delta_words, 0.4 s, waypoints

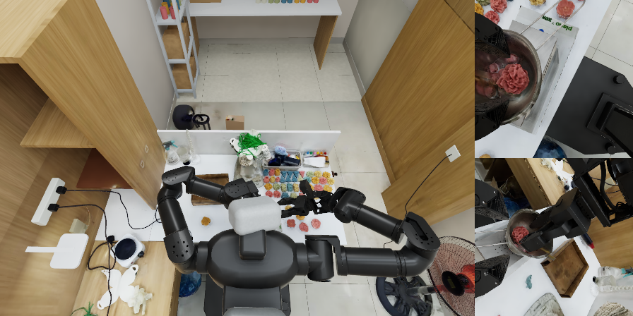R 166 1115 408, -79 60 12, 36 31 88, 51. L 60 1202 413, 6 100 -7, -91 3 -41, 58. Camera 1395, -2 85 53, 100 2 0

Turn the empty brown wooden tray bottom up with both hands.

R right 10 up 40 away 40 tipnear 22 cw 7 tipleft 9 open 6 L right 1 down 1 near 1 tipaway 0 open 1
